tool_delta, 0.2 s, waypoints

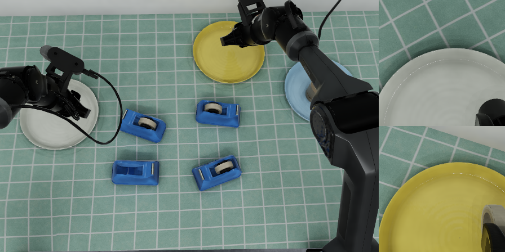R 144 774 534, -20 83 52, 93 0 36, 11. L -243 774 353, 8 93 35, 89 9 -45, 25. Camera 858, 3 93 36, 100 -3 0

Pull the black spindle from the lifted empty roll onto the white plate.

R501500506500501500489 L491490513494490495497
